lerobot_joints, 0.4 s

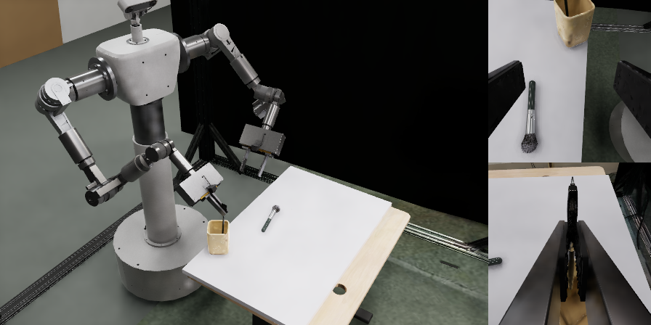R joints 130 -94 -109 -94 -2 80 14, 623 -142 196, 80 12 -59, 13 -99 -2, 4. L joints -128 -77 139 -105 -52 74 14, 547 85 223, 18 -69 -70, -97 -26 0, 70. Torso joints 188. Base. Camera 1602 -1058 1326, -57 60 -56, 72 69 0
{"right_j1.pos": 129.8, "right_j2.pos": -94.1, "right_j3.pos": -109.2, "right_j4.pos": -94.5, "right_j5.pos": -2.0, "right_j6.pos": 80.4, "right_j7.pos": 14.3, "right_grip.pos": 4, "left_j1.pos": -128.2, "left_j2.pos": -77.3, "left_j3.pos": 139.0, "left_j4.pos": -104.8, "left_j5.pos": -51.9, "left_j6.pos": 73.6, "left_j7.pos": 13.6, "left_grip.pos": 74, "t1.pos": 188.0, "forward.pos": 0.0, "left.pos": 0.0, "turn_left.pos": 0.0}

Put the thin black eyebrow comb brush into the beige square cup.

{"right_j1.pos": 129.9, "right_j2.pos": -93.4, "right_j3.pos": -108.8, "right_j4.pos": -86.5, "right_j5.pos": 0.6, "right_j6.pos": 77.0, "right_j7.pos": 14.4, "right_grip.pos": 0, "left_j1.pos": -128.2, "left_j2.pos": -77.3, "left_j3.pos": 139.0, "left_j4.pos": -104.8, "left_j5.pos": -51.9, "left_j6.pos": 73.6, "left_j7.pos": 13.6, "left_grip.pos": 75, "t1.pos": 188.0, "forward.pos": 0.0, "left.pos": 0.0, "turn_left.pos": 0.0}
